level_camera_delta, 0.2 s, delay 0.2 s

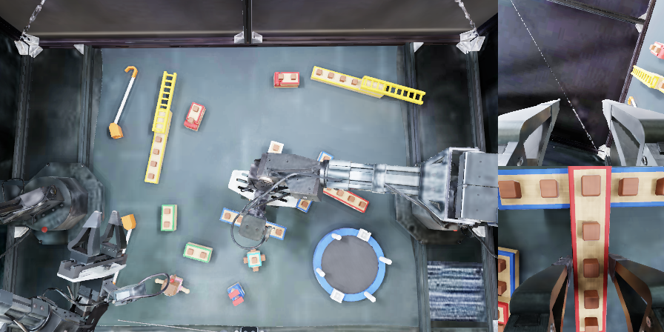R 21 792 12, -6 97 -23, -96 2 29, 31. L -285 649 -27, 25 -9 96, 26 97 2, 43. Camera 853, -1 99 11, 100 1 0

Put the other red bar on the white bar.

R525517483499487501469 L500500500500500500501
